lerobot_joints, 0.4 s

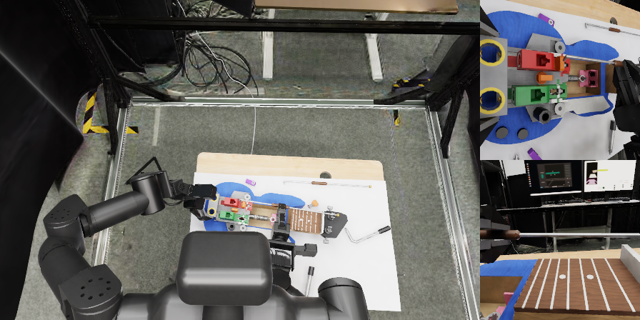R joints 19 -23 46 -101 -118 -51 15, 341 -181 140, 94 -11 -33, -32 6 -94, 12. L joints -46 44 -88 -91 20 15 -37, 350 70 124, -7 -60 -79, -99 11 0, 88. Camera 59 -16 1364, 36 -1 -93, 3 -100 2
{"right_j1.pos": 18.8, "right_j2.pos": -22.5, "right_j3.pos": 45.7, "right_j4.pos": -101.5, "right_j5.pos": -118.5, "right_j6.pos": -51.3, "right_j7.pos": 15.1, "right_grip.pos": 11, "left_j1.pos": -45.8, "left_j2.pos": 44.2, "left_j3.pos": -87.6, "left_j4.pos": -91.5, "left_j5.pos": 20.2, "left_j6.pos": 14.7, "left_j7.pos": -36.6, "left_grip.pos": 83}

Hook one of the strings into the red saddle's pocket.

{"right_j1.pos": 18.4, "right_j2.pos": -21.3, "right_j3.pos": 46.0, "right_j4.pos": -101.0, "right_j5.pos": -119.2, "right_j6.pos": -50.8, "right_j7.pos": 14.1, "right_grip.pos": 0, "left_j1.pos": -45.8, "left_j2.pos": 44.2, "left_j3.pos": -87.6, "left_j4.pos": -91.5, "left_j5.pos": 20.2, "left_j6.pos": 14.7, "left_j7.pos": -36.6, "left_grip.pos": 44}
